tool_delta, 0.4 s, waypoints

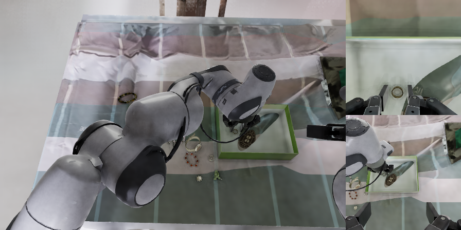R 365 568 267, 0 89 47, 100 1 -3, 88. L 250 941 456, -1 100 -1, 100 1 -2, 34. Camera 964, 0 88 48, 100 0 0

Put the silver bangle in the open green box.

L487464414500500500499
